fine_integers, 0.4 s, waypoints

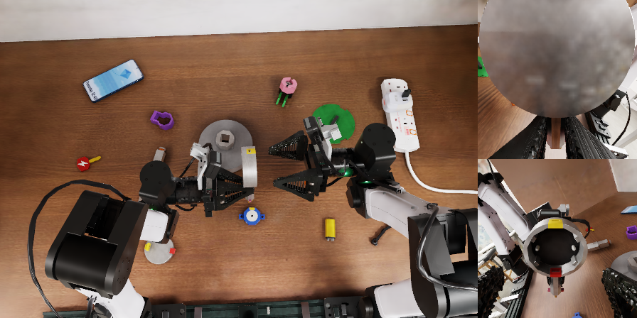R 281 -53 205, 0 100 -1, 86 0 -51, 94. L 254 5 156, 1 -100 0, -87 -1 50, 18. Camera 33 24 906, 35 0 -94, -4 -100 -1
28091,-5330,20460,-14186,-8140,-8087,9356,25399,504,15570,14195,-8127,8276,1792

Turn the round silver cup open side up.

27995,-1340,20445,-14120,-8146,-8017,9356,25321,749,15547,14143,-8103,8151,392
